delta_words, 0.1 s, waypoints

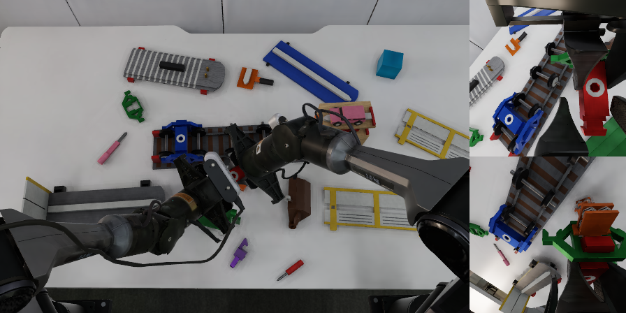R 5 721 264, -41 91 9, 56 32 -77, 26. L -30 722 247, 43 67 60, 57 32 -76, 51. Camera 845, -1 92 38, 100 1 0

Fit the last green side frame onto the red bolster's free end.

R left 1 up 3 away 2 tipaway 0 close 26 L left 19 up 25 near 26 tipnear 1 cw 1 tipleft 1 open 1
